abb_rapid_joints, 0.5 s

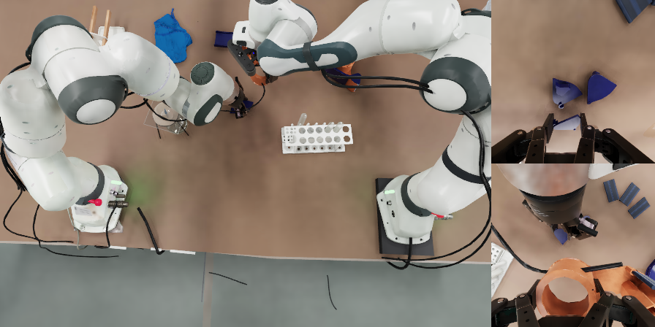R joints 33 25 21 -106 -10 129 -68, 391 -24 151, -1 0 -100, 81 59 -1, 77. L joints -52 29 -7 -134 -22 184 -134, 327 31 26, 17 -32 -93, 98 17 12, 42. Camera -185 8 1154, 25 1 -97, 3 -100 -1
T_ROB_R: MoveAbsJ [33.5,25.2,21.0,-105.6,-10.4,128.9,-67.6], vmax, fine, tool0;
T_ROB_R: g_MoveTo 76.9;
T_ROB_L: MoveAbsJ [-52.4,29.2,-7.5,-133.9,-21.7,184.1,-134.2], vmax, fine, tool0;
T_ROB_L: g_MoveTo 41.5;

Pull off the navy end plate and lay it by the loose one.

T_ROB_R: g_MoveTo 38.7;
T_ROB_L: MoveAbsJ [-51.8,31.1,-8.3,-133.2,-21.8,185.6,-134.0], vmax, fine, tool0;
T_ROB_L: g_MoveTo 7.0;
